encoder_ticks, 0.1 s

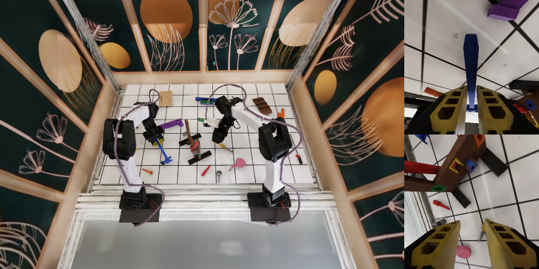R joints 31 113 90 -66 -25 -41, 294 -61 96, -20 37 -91, 91 -27 -31, 38. L joints -6 111 77 -69 9 -37, 295 247 50, -23 -13 -97, 52 -86 -1, 12. Camera -182 3 951, 51 1 -86, -1 -100 -1
2396,3333,3069,1300,1764,1580,38,1979,3311,2928,1267,2146,1627,12

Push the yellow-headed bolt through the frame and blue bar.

2445,3416,3195,1131,1982,1777,42,1979,3311,2928,1267,2146,1627,0
